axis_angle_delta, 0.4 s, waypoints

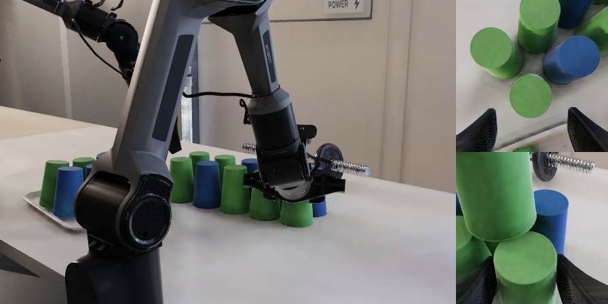R 429 -214 60, 78 45 -44, 50 -87 0, 49. L 365 47 119, 34 -18 -92, -47 -88 0, 59. Camera -298 -728 321, 71 67 -21, 68 -73 0

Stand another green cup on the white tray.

right position: 0.0 0.0 0.0; rotation: 0.64 -0.76 -0.06 0.1; gripper: 4.5
left position: 1.9 -0.9 -4.5; rotation: 0.60 0.06 0.80 0.8; gripper: 6.0
